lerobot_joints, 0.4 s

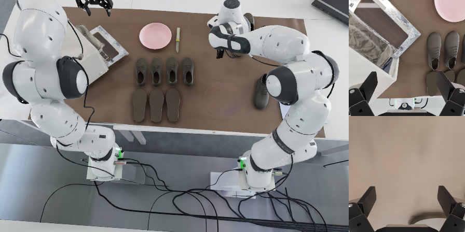R joints 12 19 10 -108 -6 129 -67, 589 -180 67, 3 -2 -100, 100 6 3, 88. L joints -4 2 1 -90 -2 89 1, 555 409 332, -8 -3 -100, 0 -100 3, 88. Camera -180 20 1085, 33 2 -94, 6 -100 0
{"right_j1.pos": 11.7, "right_j2.pos": 18.5, "right_j3.pos": 9.6, "right_j4.pos": -108.0, "right_j5.pos": -6.2, "right_j6.pos": 128.8, "right_j7.pos": -67.0, "right_grip.pos": 99, "left_j1.pos": -3.9, "left_j2.pos": 2.3, "left_j3.pos": 0.5, "left_j4.pos": -89.7, "left_j5.pos": -2.3, "left_j6.pos": 88.7, "left_j7.pos": 0.7, "left_grip.pos": 100}

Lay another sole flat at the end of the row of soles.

{"right_j1.pos": 11.5, "right_j2.pos": 21.4, "right_j3.pos": 5.9, "right_j4.pos": -102.4, "right_j5.pos": -2.8, "right_j6.pos": 125.3, "right_j7.pos": -48.6, "right_grip.pos": 100, "left_j1.pos": -3.9, "left_j2.pos": 2.3, "left_j3.pos": 0.5, "left_j4.pos": -89.7, "left_j5.pos": -2.3, "left_j6.pos": 88.7, "left_j7.pos": 0.7, "left_grip.pos": 100}
